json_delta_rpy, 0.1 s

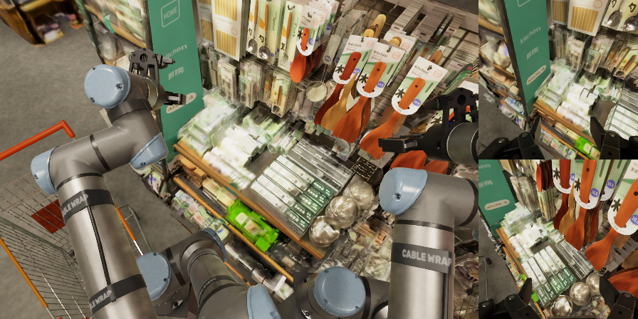R 307 -349 1357, 62 21 -76, 28 -96 -4, 88. L 437 247 1321, 66 -6 -75, -8 -100 1, 67. Camera -125 8 1884, 55 3 -84, 7 -100 1

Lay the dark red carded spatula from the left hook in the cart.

{"right": {"position": {"x": -2.1, "y": -1.4, "z": 1.5}, "rotation": {"roll": 0.3, "pitch": -0.4, "yaw": 0.5}}, "left": {"position": {"x": 2.2, "y": -2.0, "z": 0.0}, "rotation": {"roll": -0.1, "pitch": -0.6, "yaw": 0.0}}}
